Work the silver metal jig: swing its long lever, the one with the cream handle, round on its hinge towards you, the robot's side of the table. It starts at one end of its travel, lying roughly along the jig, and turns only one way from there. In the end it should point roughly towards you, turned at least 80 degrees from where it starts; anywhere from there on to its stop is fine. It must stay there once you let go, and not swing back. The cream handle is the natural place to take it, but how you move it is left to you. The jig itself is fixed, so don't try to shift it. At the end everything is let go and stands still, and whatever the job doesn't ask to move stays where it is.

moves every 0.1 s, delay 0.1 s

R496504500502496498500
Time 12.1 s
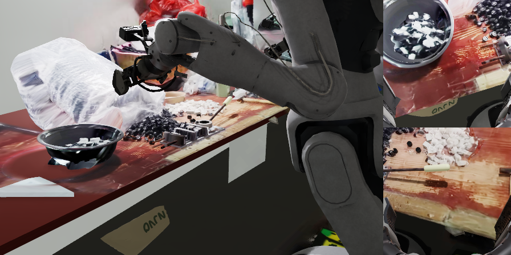C517 R565562664422556528534500594121e657554591 L464558535454557568581495559121e567549468

R493508500503493495500
R489513501505489492491
R486515501506486490491
R485516501506485490489
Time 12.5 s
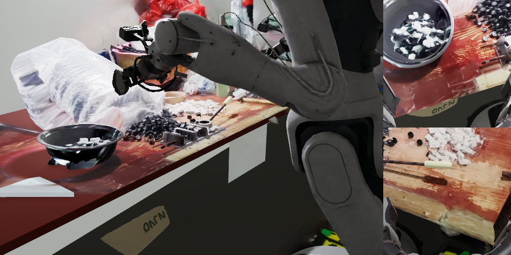C517 R562568664425562521520492598113e657553598 L464558535454557568581495559121e567549468

R485515501507485490494
R485516501507485490492
R485516501506485490495
R485516502506486490492e500489540
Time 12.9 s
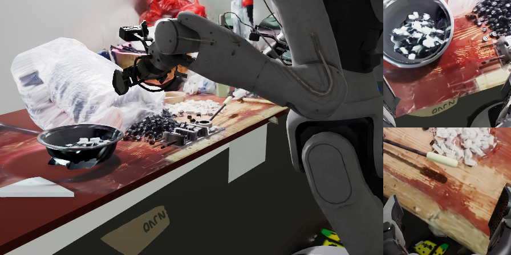C517 R556575664431572510494481598103e656551613 L464558535454557568581495559121e567549468

R485515502507486490494e500485542
R486516502508485489492
R486516502507485489495
R485515502506485490492e490483539
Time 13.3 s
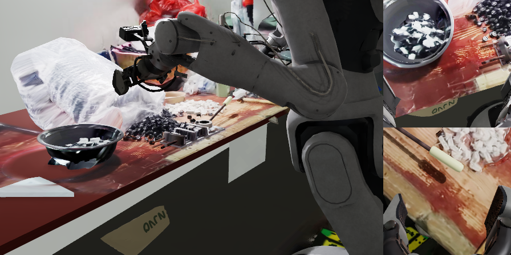C517 R552581664440580505474475593095e654547625 L464558535454557568581495559121e567549468

R485515503507485490494e489480540
R487516504508485489492
R487514503507486490494
R490507502504492495500e489486523
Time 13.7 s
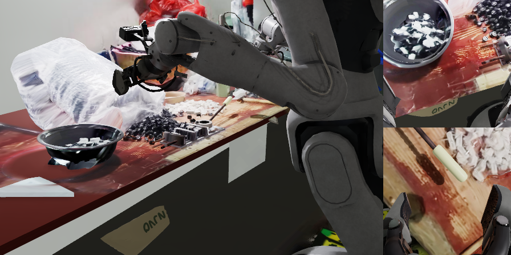C517 R547588665452588500451472583085e648542638 L464558535454557568581495559121e567549468

R491506502503493496494e492483523
R495508504504492494495
R493507503504493495500
R493505502503494496500e490490514
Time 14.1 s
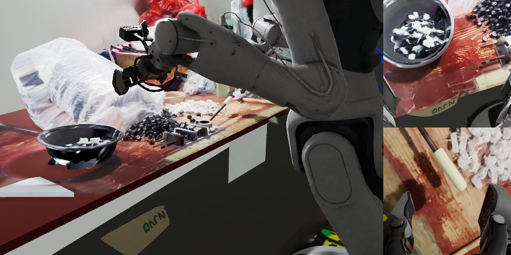C517 R545591667457590500442472577080e644538644 L464558535454557568581495559121e567549468

R494503500501496498500e495486515
R497502503502497497500
R497503502502497497500
R495504499502496498500e493490511
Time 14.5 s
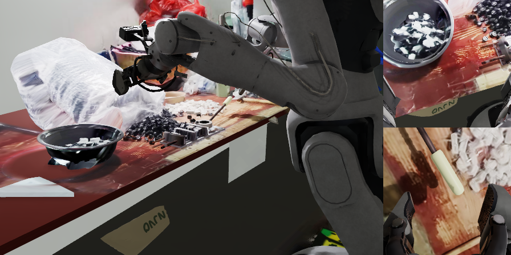C517 R543593666461592500437473572080e641534648 L464558535454557568581495559121e567549468

R495504500502496498500e493487513
R499502504502497497500
R499500503
hold
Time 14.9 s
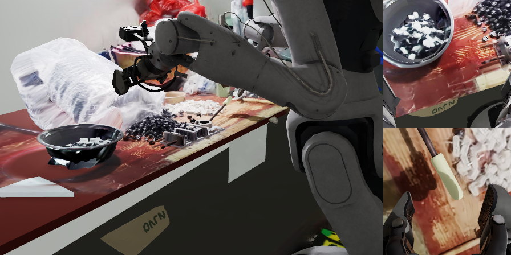C517 R542593667463593500434474570080e639533650 L464558535454557568581495559121e567549468

hold
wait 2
R496510498500499500495
R493521496500499500495
R491527495500499500488
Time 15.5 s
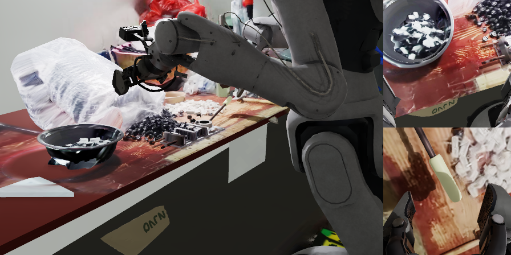C517 R541597667463593501433473569076e638533650 L464558535454557568581495559121e567549468

R491527496499500500491e489500502
R501520493498502498482e497493506
R513511493499503496487
R523504488499505495486
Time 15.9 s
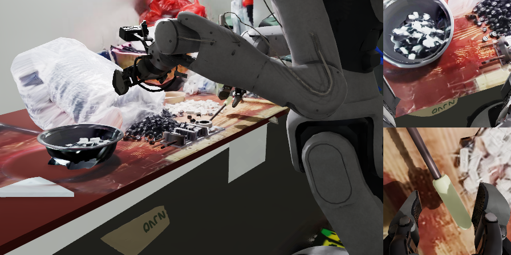C517 R540604664465594500434476571057e637534650 L464558535454557568581495559121e567549468

R530503480497506494493
R524502483497504496495
R523502482498505496500
R526501477497507495500
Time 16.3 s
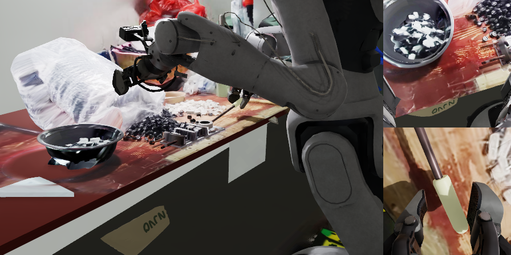C517 R550605658471596499440482578049e642532650 L464558535454557568581495559121e567549468

R528502473496506494500
R526501472496506494500
R525501470496506494500
R523501470496506495500
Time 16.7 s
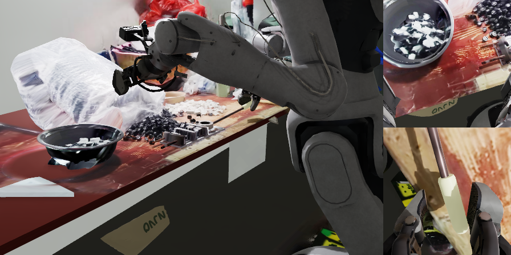C517 R560605645479598496448492585049e648531649 L464558535454557568581495559121e567549468

R521501469496506495500
R520501466496506495500
R518501465495506495500
R515501463495506495500
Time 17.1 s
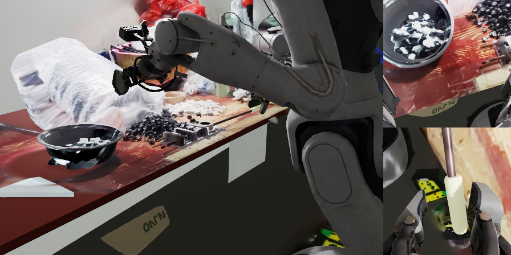C517 R566604634485599493455499589049e651530648 L464558535454557568581495559121e567549468

R513501463495506495500e500501499
R511501461494505496500e499501500
R509500463495505496500
R506500463495506496500
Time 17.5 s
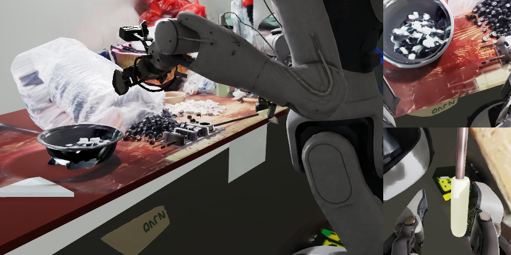C517 R571604620490599488464508593049e651532646 L464558535454557568581495559121e567549468

R505500460494505496500
R502500459494505496500
R499500459494505496500e486510498
R498500459494505497500e484508500
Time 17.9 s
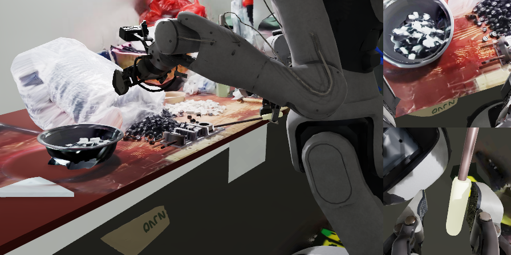C517 R572604605495598481474517595049e648537643 L464558535454557568581495559121e567549468

R495499463494505497500
R492499462494505497500
R490499462494506497500
R488500463494506498500e477510496
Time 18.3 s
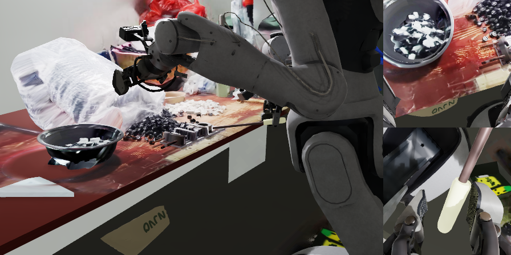C517 R569604590498596474483526595049e641542641 L464558535454557568581495559121e567549468

R486500463494505498500e475508499
R490500475496503498500
R490499480496503499500
R490500481497503499500
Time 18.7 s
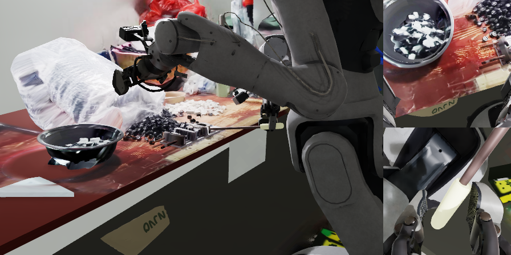C517 R565604580499595468490532594049e634544640 L464558535454557568581495559121e567549468

R494492489498502499516e485495509
R498484499499500500516e488486519
R499474513501499501528
R500468515501500501520
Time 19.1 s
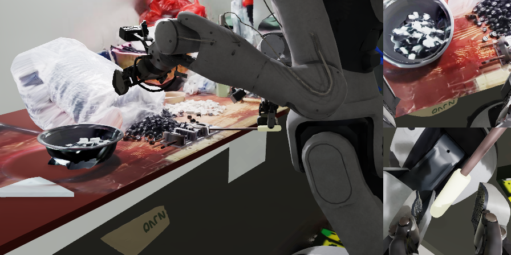C517 R564597578500594465491535593075e630542644 L464558535454557568581495559121e567549468

R499469514501500501524
R499473512501500501514e494480520
R499485507500500501508e495484516
R498495506
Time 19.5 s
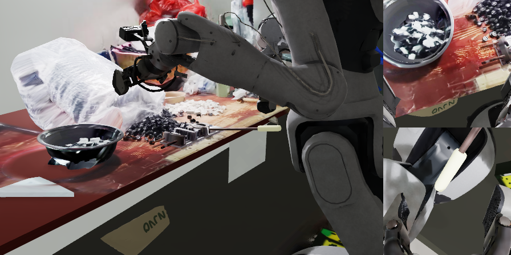C517 R564588581499594465491534593094e629538648 L464558535454557568581495559121e567549468

hold
hold
hold
hold
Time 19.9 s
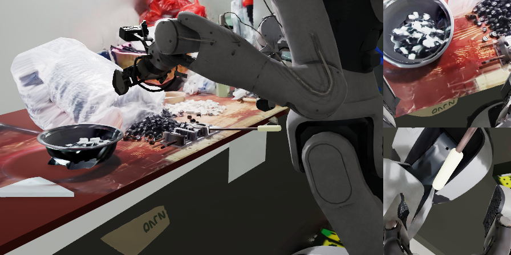C517 R564588582499594465491534593094e629536649 L464558535454557568581495559121e567549468

hold
hold
hold
hold
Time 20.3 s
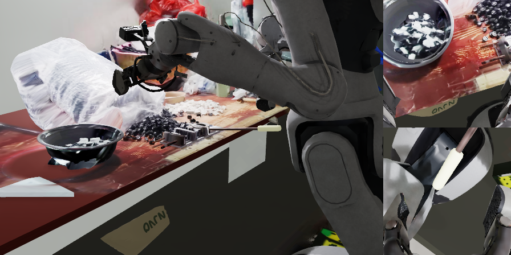C517 R564588582499594465491534593094e629536649 L464558535454557568581495559121e567549468

hold
hold
hold
hold
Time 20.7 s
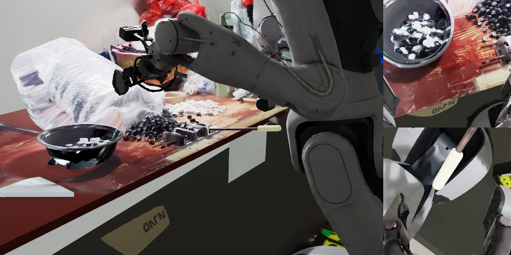C517 R564588582499594465491534594094e629536649 L464558535454557568581495559121e567549468

hold
hold
hold
hold
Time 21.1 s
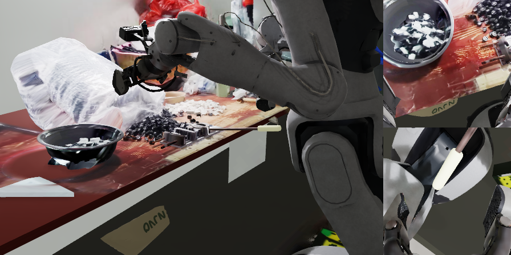C517 R564588582499594465491534594094e629536649 L464558535454557568581495559121e567549468

done
